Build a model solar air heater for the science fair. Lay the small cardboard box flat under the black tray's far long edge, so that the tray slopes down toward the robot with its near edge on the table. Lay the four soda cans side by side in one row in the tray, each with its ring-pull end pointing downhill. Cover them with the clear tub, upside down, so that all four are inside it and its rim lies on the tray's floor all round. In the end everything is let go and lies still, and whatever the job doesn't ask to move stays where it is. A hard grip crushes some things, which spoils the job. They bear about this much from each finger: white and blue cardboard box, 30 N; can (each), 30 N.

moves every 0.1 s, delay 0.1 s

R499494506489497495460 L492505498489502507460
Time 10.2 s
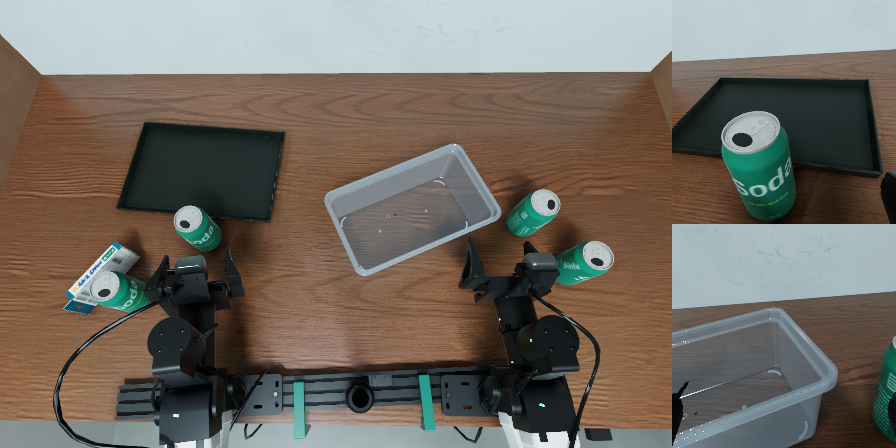C569 R572661301495511599600508505100 L440662296482518597598513516101

R499489513477493490460 L484510495477503513460
R498480526471488489470 L479506494469509516472
R497471536473485490488 L480494496470516516491
R498478547472482492494 L471487498472524511495
R501483555472480494500 L464483500474530505500
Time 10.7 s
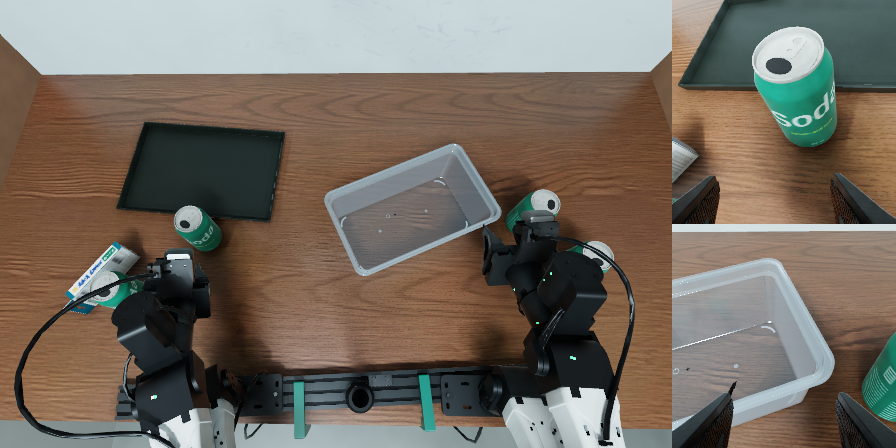C569 R573659311489556582599501513051 L427671290479560577596527505053

R503487558473480495500 L451476502485532500500
R503488558474480495500 L443471506497533498500
R501495554475480495500 L435471503506529499500
R500502553477480494500 L431472501511525501500
R496518543485484496500 L428478497508523504500
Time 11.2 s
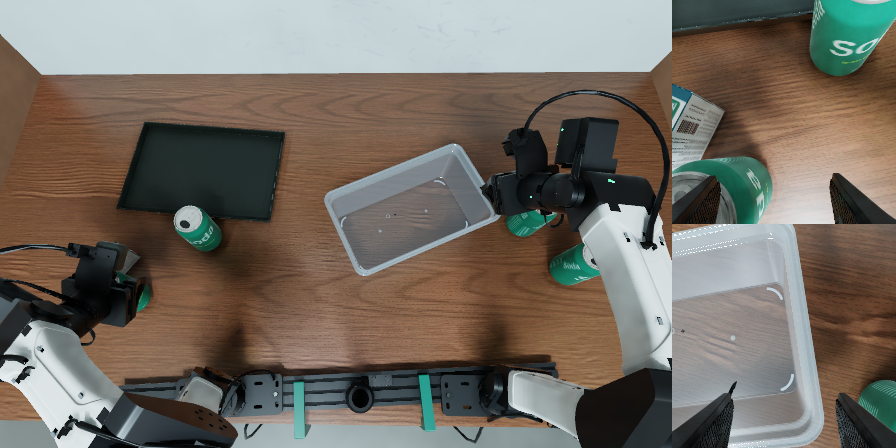C569 R575662332478589539594509532051 L402668285510577562597506477053

R494528535493488497500 L425485493503522506500
R493519518497492498500 L427500490495526507500
R495506512501495498500 L429515487488529507500
R498495510503497499500 L451532493487526508500
R499493509503498499500 L471542498490520508500
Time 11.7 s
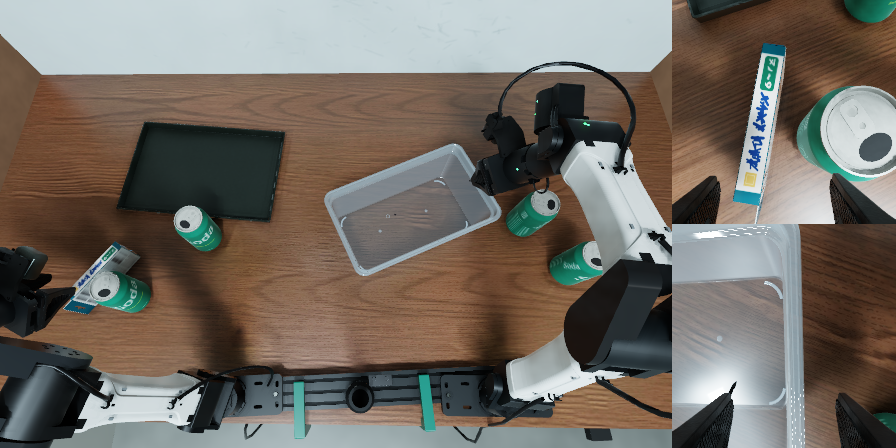C569 R574670338476593528591511539051 L375671282529582549587499450053

R499494508503498499500 L489528499494512506500
R499496507 L493512501498507505500
R499498505 L495503501500504503500
R499499504 L496501501500503502500
L496501502
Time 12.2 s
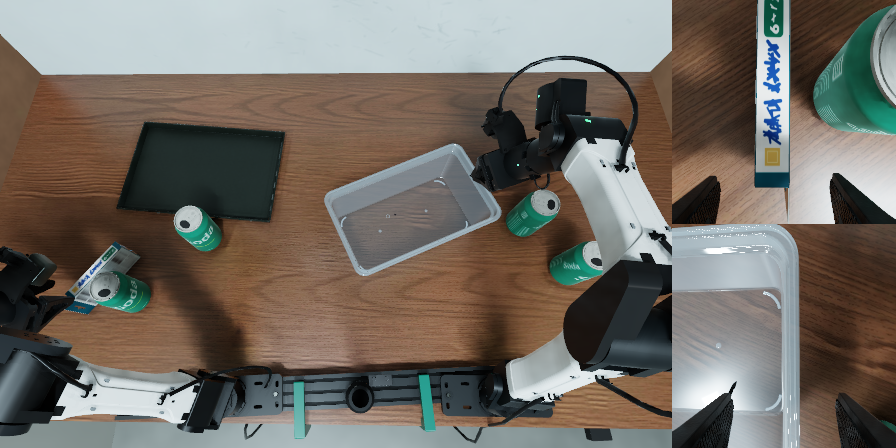C569 R573669340477592530591509541051 L373677281530586542582499442053

L496501502
L496501503
L497500503
L498500502
hold
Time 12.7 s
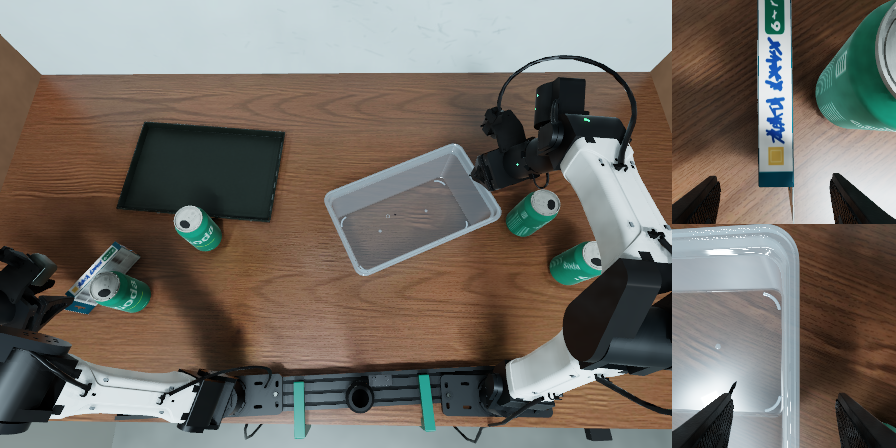C569 R573669340477592530591509541051 L372678281530586541581500441053

hold
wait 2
R499512501 L505510503
R498525502 L511520507
R497533498497500500495 L518526508500500497495
R496539491494500501495 L521524507499499495495
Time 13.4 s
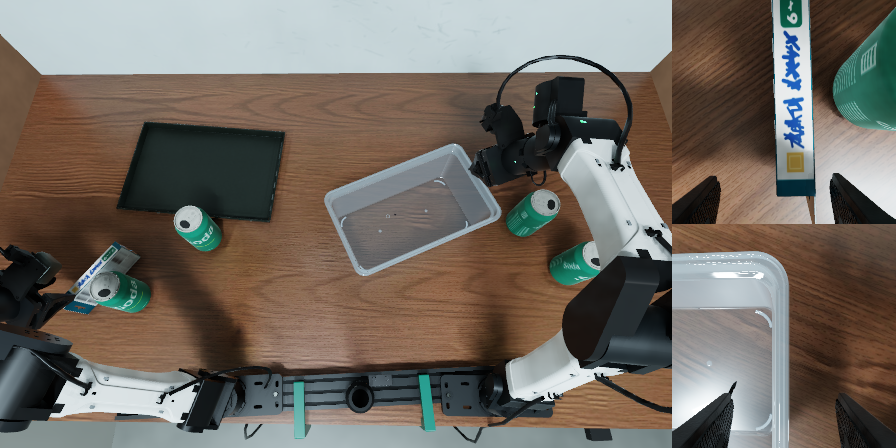C569 R573672344477591535590507542048 L373683284528586542579503439050

R497531491494500501492 L516516505500498496494
R498524491495500501492 L514512503500497496500
R498518491496501501493 L512508501500497496500
R498515491496501501500 L511505501500497496500
R498513490496501501492 L510502500500497496495
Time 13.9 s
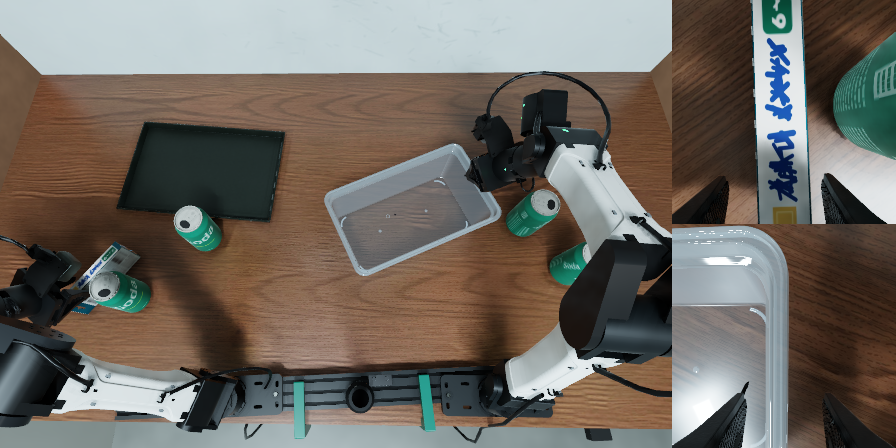C569 R573678344477591533590507542037 L374688286528587541579503439045

R499512490496501501492 L510501500500498496495
R499511490496501501492 L510501499500498496492
R499511490496501501492 L509501499500498496492
R499511490496501501492 L507500500501498497492
R499508492497501501492 L504498501501499499492
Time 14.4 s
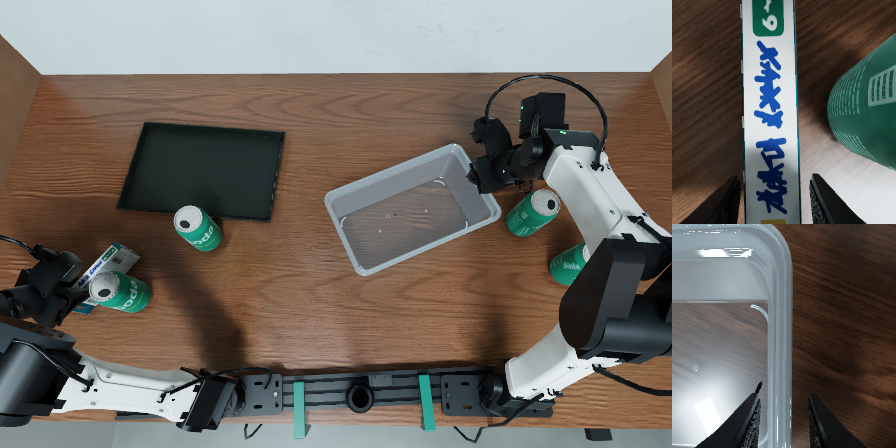C569 R572680343477592532590508542022 L376689285530586541580501440031

R499504496498501500492 L503497501501499500492
R500501498499501500492 L501497501501499500492
R500500499500500500493 L500496500501500501492
R500500499500500500495 L499496500500500501492
R500500499500500500495 L499496500500500501495
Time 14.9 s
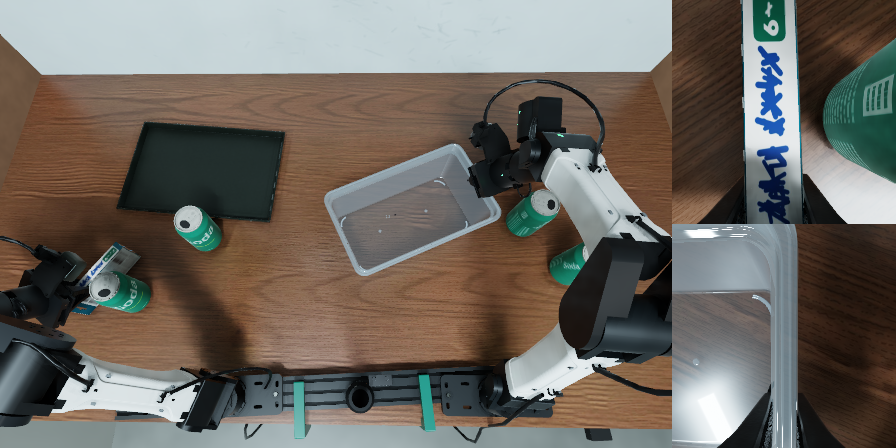C569 R572681342477592531590509542012 L377689286531585542581500441023

R500500499500500500495 L499496500500500501495
R500500499500500500506 L499497500500500501506
R498498495 L499483501
R497497491500502500500 L499471502500501501500
R492497480500504500500 L495462525502505508500
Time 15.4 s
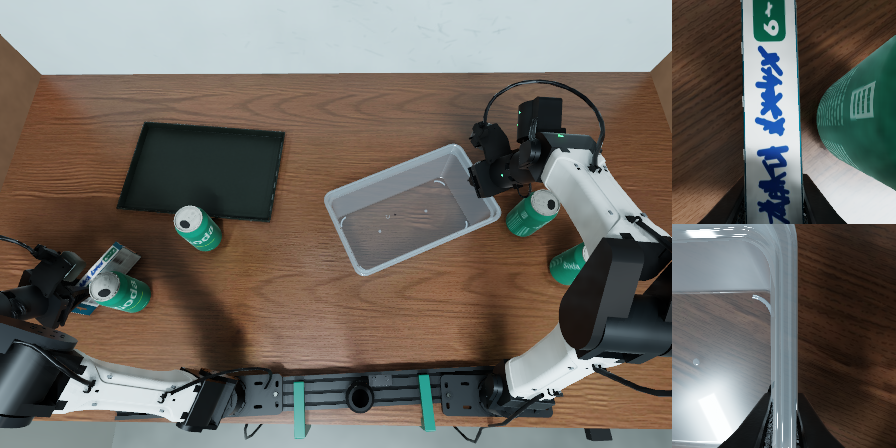C569 R572681341477592531591509541012 L379686285534585541581496441023

R488497472499506500500 L488459549505510515500
R484498461499508500500 L495469568506514517500
R482497455500510499500 L500480574506514517500
R480497448500513499500 L507490574507513516500
R479497445500514499500 L510494574507512514500
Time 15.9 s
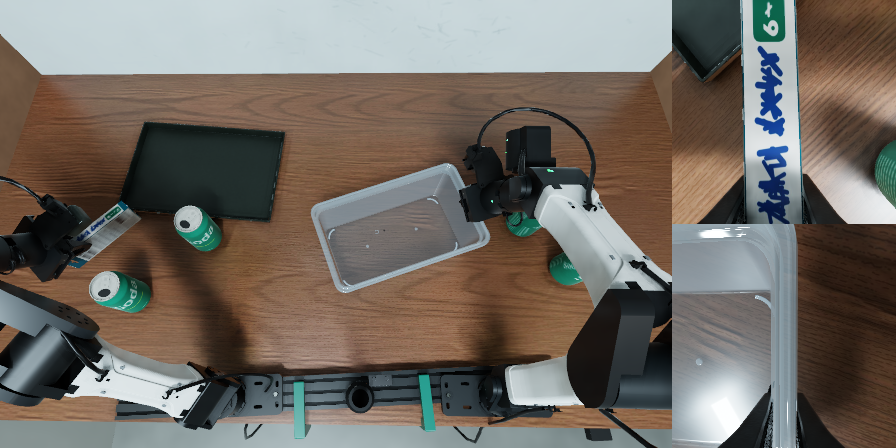C569 R564681324478592532594511532012 L380674312523587544565520427023

R479497444500516499500 L517499572507511512500
R480497445500517499500 L520502572507511511500
R481497448500518499500 L527507569506510509500
R483497452501519499500 L530509568507510508500
R487497460501518498500 L534508566508509508500
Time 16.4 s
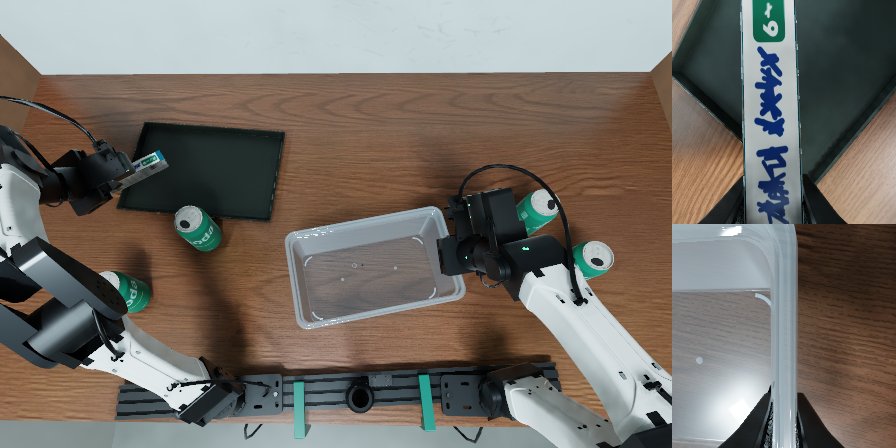C569 R553681300483593534598511518012 L393671342518583553544541420023

R491497466501517498500 L537508564508509507500
R496498478502514498500 L542508561508508506500
R500500486502512499500 L545509559509508505500
R503500495502509498531 L549510555510508504500
R506499499502506498531 L552511551509508504500
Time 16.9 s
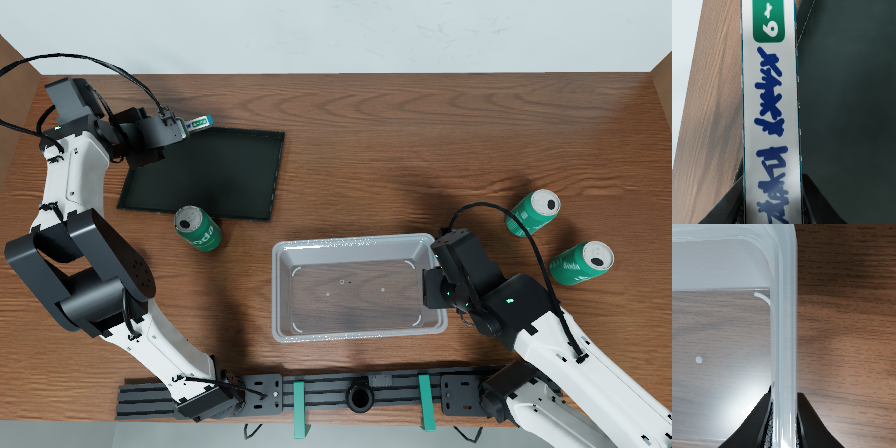C569 R548681289488593535599511506025 L415670367521574564525559423023

R505498501502504498516 L556514546509508503500
R504497502502503499500 L560517542508508502500
R503496502 L562520536508507501500
R503496502 L564523531507507500500
R503485504 L566528525506507500500
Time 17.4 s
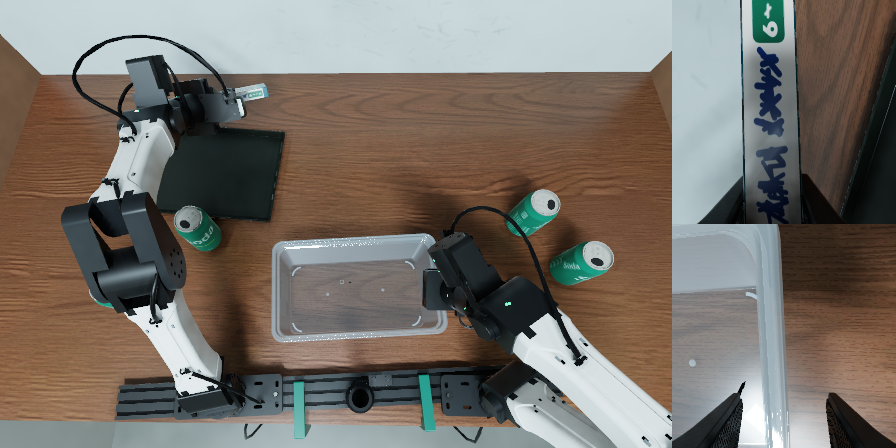C569 R549682289490593536599510503042 L445667385531560574510575435023

R502475506 L568531521505507499500
R498460512 L569534516504507499500
R495450518505499502500 L569535513504506498500
R496463515504499502500 L564541508504506498500
R497479512503499501500 L560546505504505498500
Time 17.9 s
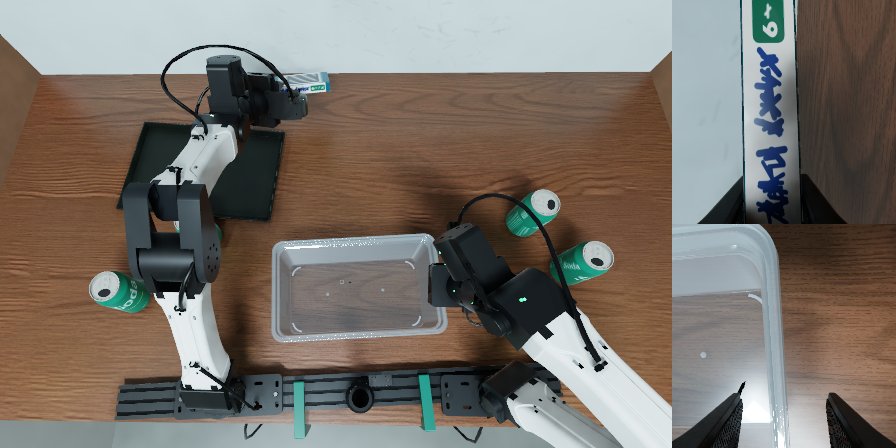C569 R550670290491593536600509502042 L478669392545546576501585447023

R498491507 L537555502
R498492506 L517560501497499500500
R498491507 L500549502495496501500
R498491507 L491535504496495501500
R498493505 L490523504497495501500
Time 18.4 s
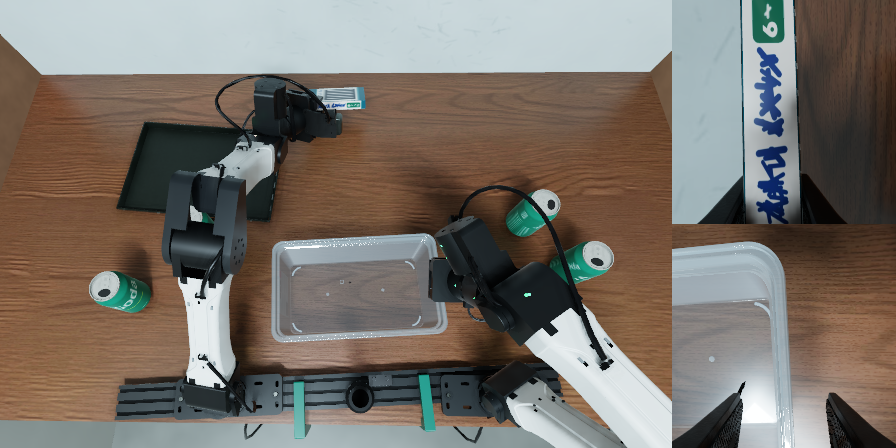C569 R550669290491593536600509503042 L491681391551544574500586449023

R499497503 L491519505498495501500
R499498502 L491519504498496501500
R500500501 L491519504498496501500
L492518503498496501500
L493514502498497501500
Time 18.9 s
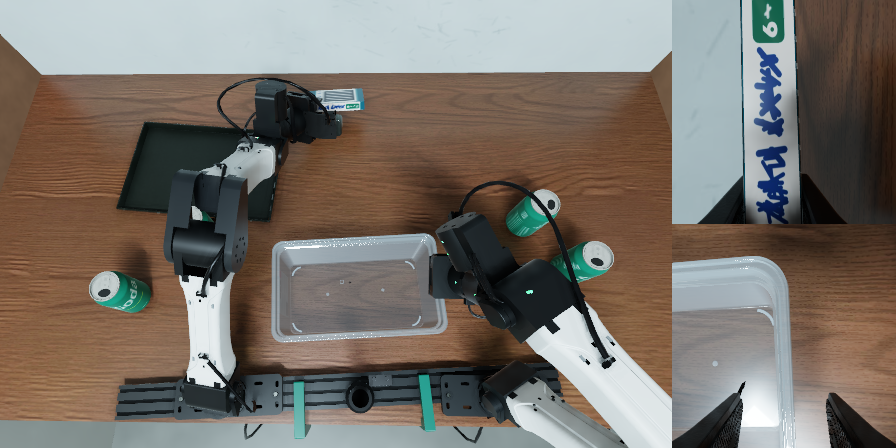C569 R549668291491593537600508503042 L490684392549545575501586448023

L494506502
L496500502
L498499501
hold
hold
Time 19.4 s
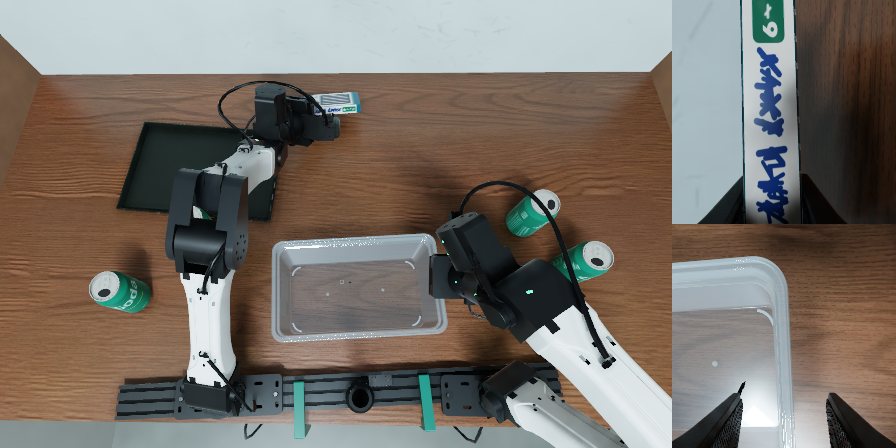C569 R549668291491593537600508503042 L489686392547546575501585447023

hold
R496498503501500501495 L501507500
R493497507501500501495 L501515501
R489495511502501501500 L501520499
R487494514 L501522498
R483492518504502500500 L500513498498500500527
R480491522505503500500 L501506498499500500527
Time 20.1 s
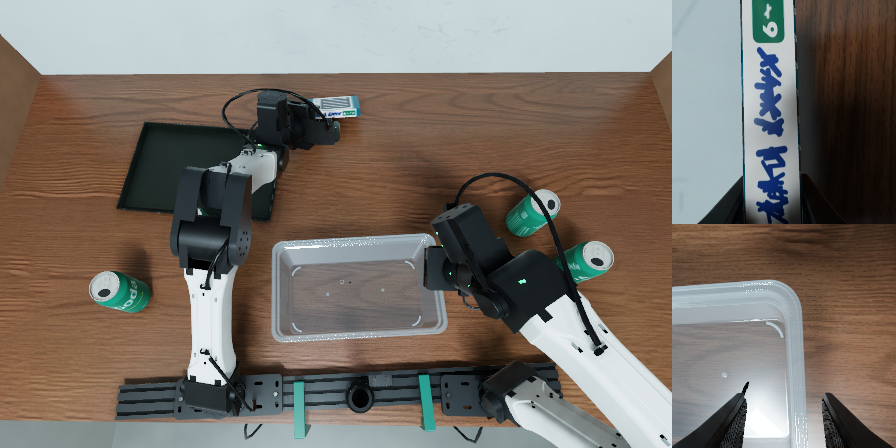C569 R546667296490592538599510504038 L489691393547545576501585448035

R474491526506504500500 L501503498499500500515
R471490530506505500500 L500503498
R467491532506505501500 L500503498
R466492533507506501500 L501503498
R465495531507506501500 L498499490
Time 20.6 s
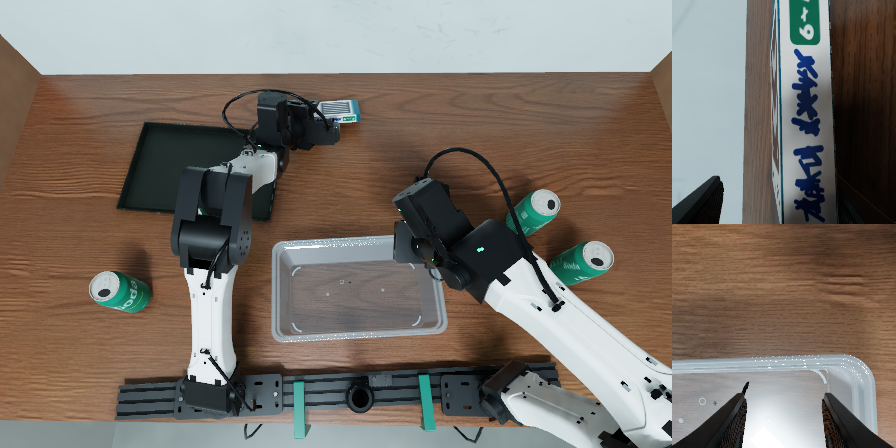C569 R532663309489588545599512503038 L489691393547545576501586448050

R464496530507506501500 L496494483
R463498529507506501500 L491481473
R461499529507506502500 L486459470502499498500
R461501528507506502500 L466452475499494493500
R461503527507506502500 L449448482496488487500
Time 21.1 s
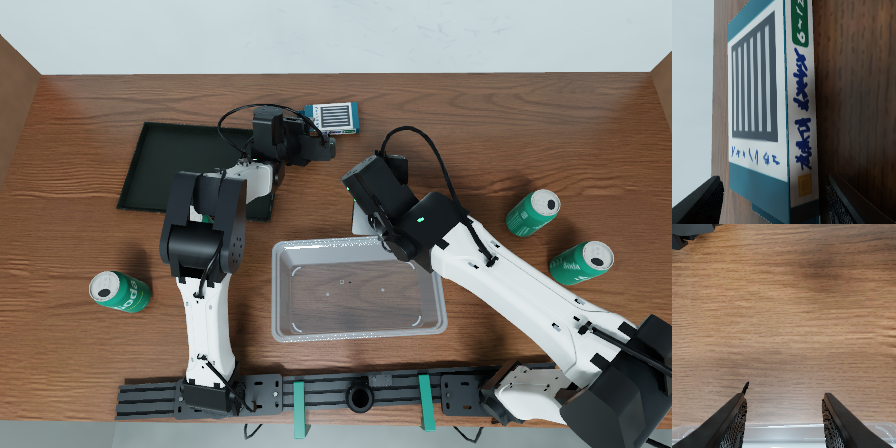C569 R515663321487584553599515500038 L483692382545550574503582442050

R460505526507505501500 L435455489492483481495
R460507525506505501500 L432464492489481477495
R460510525506505502500 L434471494487481475493
R460511525507506502500 L436474495486480473495
R461514525507506502500 L436472502488479473500
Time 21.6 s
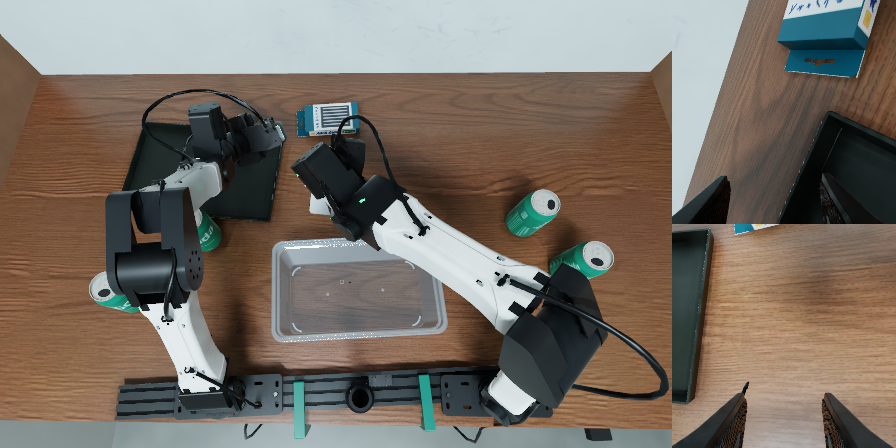C569 R497666333486579560598519499038 L452687376535557575541562433041

R461516524507506501500 L435466510492479473500
R463519525506506501500 L434468512493479474500
R464521525506505501500 L433481510490479473500
R466524525507505501500 L434497506488479473500
R467527523506505501500 L435506504488479473500
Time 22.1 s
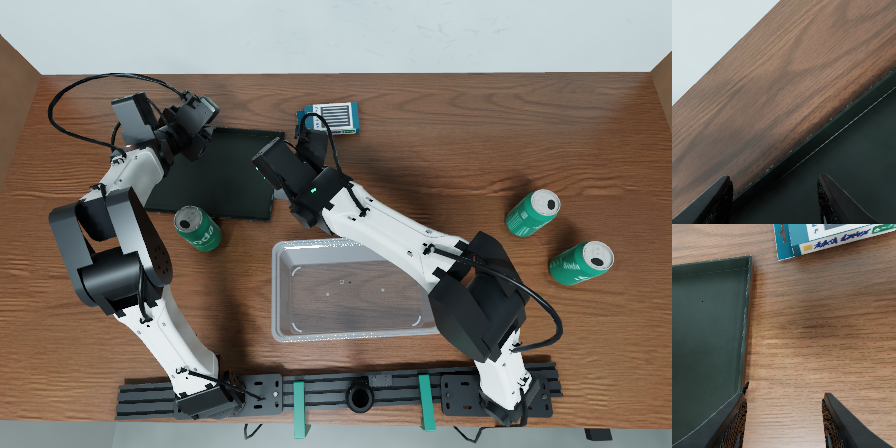C569 R483673343485574566597522496038 L424681378528559576575536445041

R469530522506505501500 L436508500488479473500
R470533523506505501500 L436506499489478473500
R476533521505504500500 L436506496491478474500
R481533520504504499500 L437508493491478474500
R488527517502503499500 L446508491493481477500
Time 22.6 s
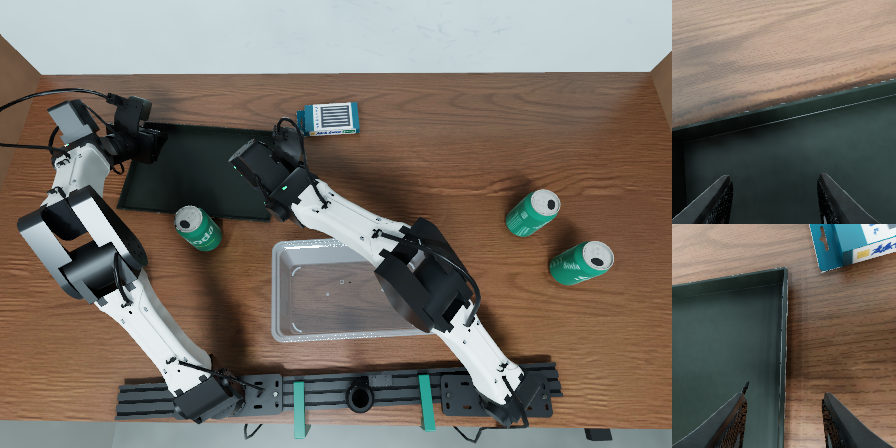C569 R470686355486569571597525495038 L391690373523566571597494475041

R492523516502503500500 L455507491495484480500
R496514510 L476501497498491487500
R498509504 L493495503501497492500
R501506502 L502491506503501496500
R501505502 L505490507503502498500
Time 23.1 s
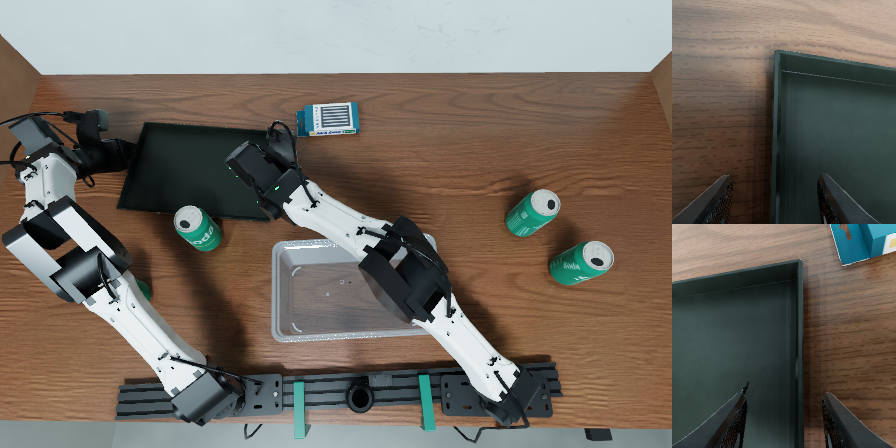C569 R466691358485568572596526495038 L378694369522567571597477492041

R501506501 L505492506503502499500
R501506501 L504493505503502499500
R502507501 L504494505502502499500
R502505500 L503494504
L503497503
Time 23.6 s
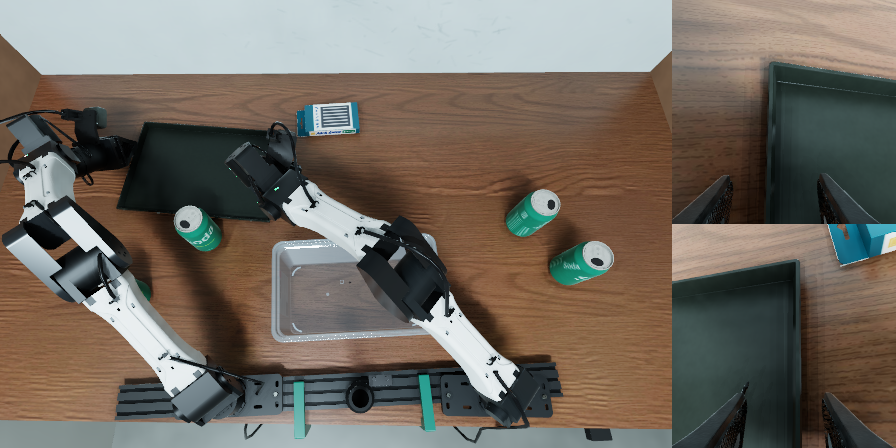C569 R467692358487568572597525494038 L378691371523565572597476491041

L503502501
L503503500
L501503500
L500502499
hold
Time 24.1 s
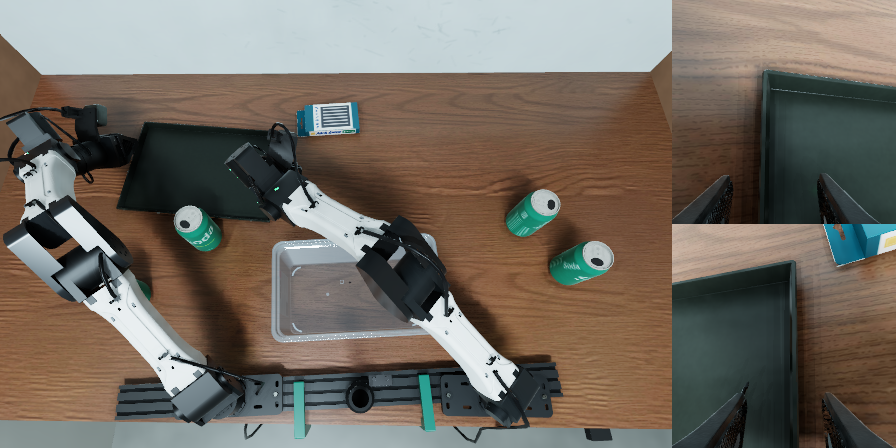C569 R467692358488567573597525493038 L379692371524565572596475490041

hold
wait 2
R500507504 L501508504500500501495
R500514509 L502516509500501501495
R499520511500500500495 L503521511500501501492
R500523511500500499495 L503521511500500501494
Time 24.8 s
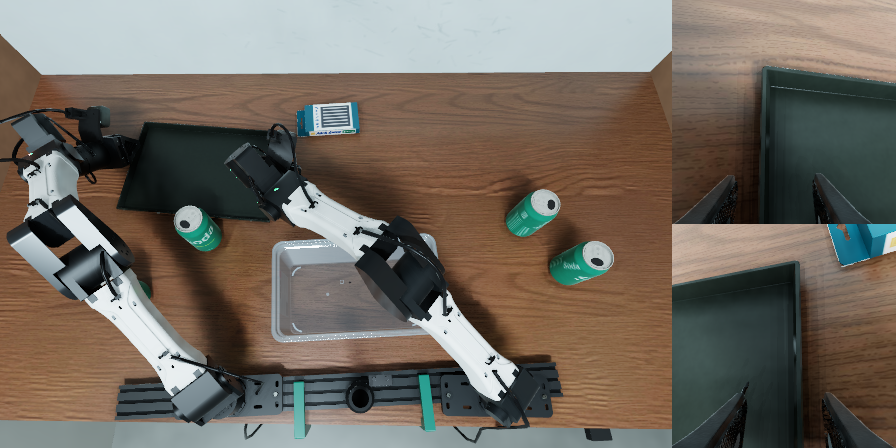C569 R466695359487567573596526493035 L380696372525566571596475489034

R501517510500500499491 L501513508501499501493
R501510508500500499493 L498506507501499501495
R500503507 L497502504
R500501506 L497502503
R501501505500499500495 L498501502500499501495
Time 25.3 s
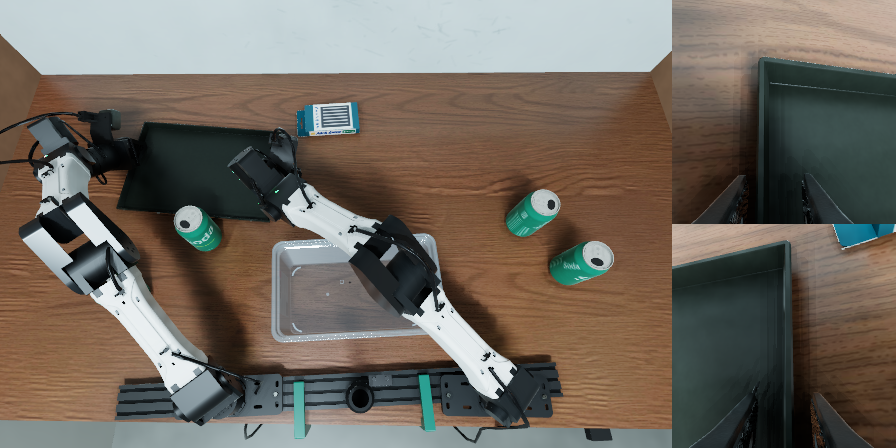C569 R466699361488567573596526492027 L381700374526565571596475489027

R502502504500499499495 L498499502501499501495
R502503504500499499491 L498499503501499501491
R502503504500499499491 L498499502500499501491
R501503503500499499491 L499500501500499501492
R500502502500499500493 L498500501500499501494
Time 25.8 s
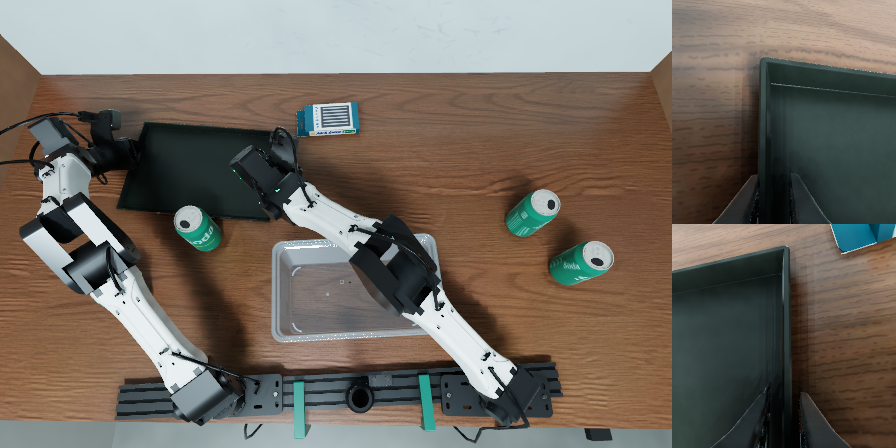C569 R467700362488567573596525492013 L381700375525565572596475489013

R499499501500499500494 L499500501500499501495
R498499500499499500495 L501500500500500500495
R499499500499499500495 L502500500500500500495
R499499499500499500495 L502499500500501500495
R499500498 L502499500
